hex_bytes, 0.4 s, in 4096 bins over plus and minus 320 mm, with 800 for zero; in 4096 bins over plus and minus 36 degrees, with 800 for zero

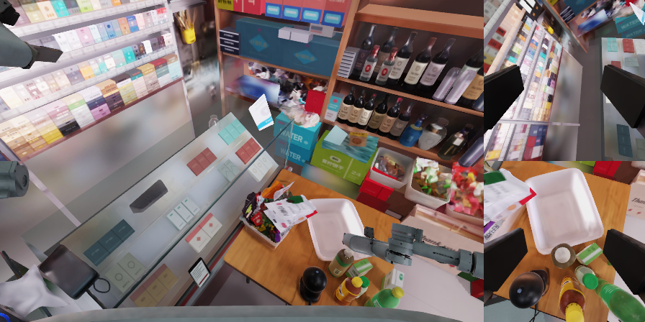R 437 822 405, 16 81 56, 96 0 -27, 88. L -422 148 505, -3 45 89, 70 64 -30, 88. Base. Camera 1125, 0 70 71, 100 0 0

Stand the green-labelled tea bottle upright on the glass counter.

6808009CE7F47DC7FF01280080080080080080000C800800800
